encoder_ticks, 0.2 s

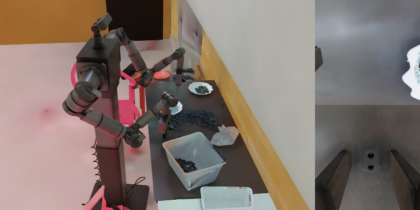R joints 137 -104 -124 -68 17 113 50, 386 -37 13, 0 0 -100, -18 -98 0, 28. L joints -115 -87 105 -109 -13 135 -22, 444 420 100, -5 0 -100, 0 -100 0, 80. Camera 499 -1560 1294, -9 82 -56, 99 10 0
3609,863,639,1279,2242,3338,2621,28,738,1055,3246,810,1901,3579,1801,80

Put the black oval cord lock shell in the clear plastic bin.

3610,863,639,1279,2240,3337,2624,29,738,1055,3246,810,1901,3579,1801,80
